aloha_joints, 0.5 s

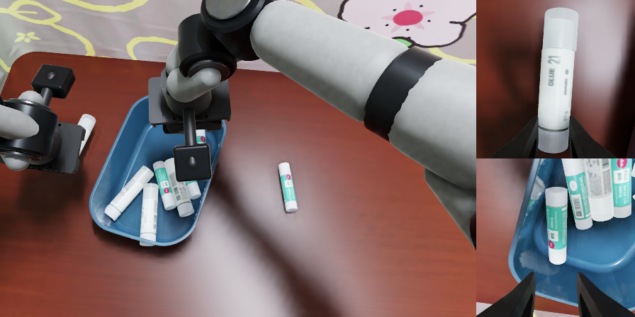R joints -63 4 -65 -52 -48 -47 -63, 512 13 105, 9 -5 -99, 1 100 -5, 31. L joints -53 36 -65 -71 86 48 19, 505 216 54, 27 -3 -96, -22 -97 -4, 22. Camera 232 3 601, 41 -9 -91, -10 -99 5
[-0.929, 0.630, -1.131, -1.235, 1.505, 0.833, 0.334, 0.24, -1.106, 0.063, -1.136, -0.899, -0.843, -0.818, -1.102, 0.34]

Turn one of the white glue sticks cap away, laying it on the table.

[-1.042, 0.608, -1.367, -1.142, 1.749, 0.596, 0.336, 0.17, -1.084, 0.041, -1.123, -0.867, -0.887, -0.826, -1.086, 0.35]
